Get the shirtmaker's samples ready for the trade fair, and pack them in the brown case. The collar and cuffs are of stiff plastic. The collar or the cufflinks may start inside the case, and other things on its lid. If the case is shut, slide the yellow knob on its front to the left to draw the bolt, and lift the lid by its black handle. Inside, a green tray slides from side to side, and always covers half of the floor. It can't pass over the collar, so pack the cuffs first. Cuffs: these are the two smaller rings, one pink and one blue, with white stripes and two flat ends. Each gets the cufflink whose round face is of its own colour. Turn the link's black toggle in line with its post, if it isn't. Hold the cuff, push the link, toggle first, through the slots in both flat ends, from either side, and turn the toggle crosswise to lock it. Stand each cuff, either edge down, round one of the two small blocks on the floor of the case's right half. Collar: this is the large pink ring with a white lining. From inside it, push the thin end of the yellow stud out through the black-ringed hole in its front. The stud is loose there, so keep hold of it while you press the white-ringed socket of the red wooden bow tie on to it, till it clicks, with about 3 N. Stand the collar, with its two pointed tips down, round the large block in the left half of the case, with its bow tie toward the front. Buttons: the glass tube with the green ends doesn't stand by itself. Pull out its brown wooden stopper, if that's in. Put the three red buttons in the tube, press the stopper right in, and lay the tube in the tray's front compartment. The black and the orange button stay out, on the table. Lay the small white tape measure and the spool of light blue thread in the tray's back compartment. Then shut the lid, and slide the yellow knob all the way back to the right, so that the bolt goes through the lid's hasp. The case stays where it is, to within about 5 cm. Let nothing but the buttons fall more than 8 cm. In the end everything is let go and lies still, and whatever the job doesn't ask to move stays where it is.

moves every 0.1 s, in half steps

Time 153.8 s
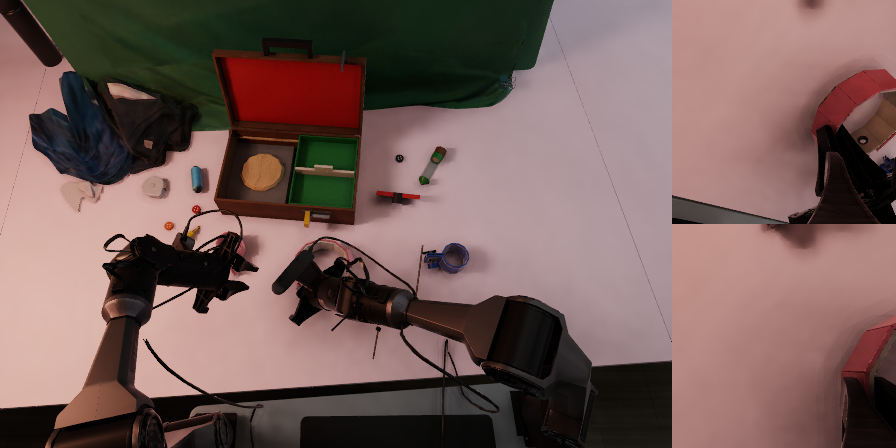C565 R480720317455583533561501579009 L458696315549585519545457579031

R500504498500500500514 L507500515504506504535
R500504498500500500512 L516500527507512511535
R500502498500500500506 L526502552515520519520
R502504498 L531508572518526527500
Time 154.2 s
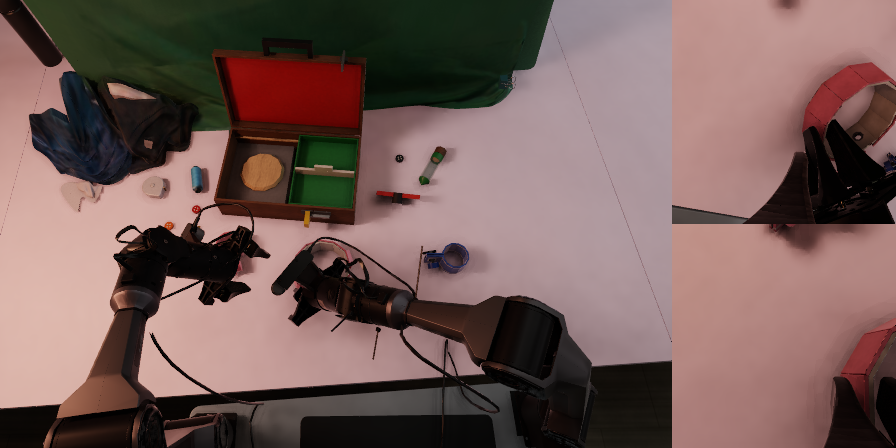C565 R479720317454582534560501580020 L462695319546587518553456573065

R504506498 L520510560514520523500
R510494495 L522508562516520523500
R517482489 L525508568518524525500
R517480491 L520508558516520521500
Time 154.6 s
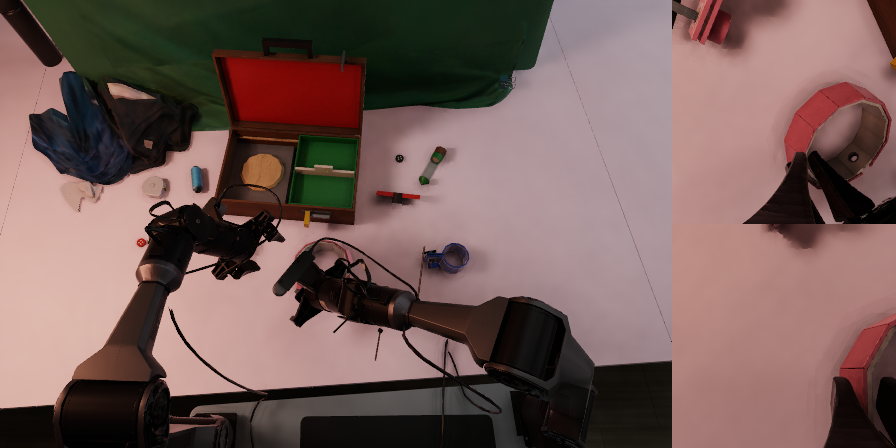C565 R480719316454582534560501580020 L467696328538590520567458561065

R531470488498504498500 L523508564518522523500
R549466488496508496500 L527508570518524527500
R543474489496508496500 L522506558516520521500
R558480496494514496500 L522506560516520521500
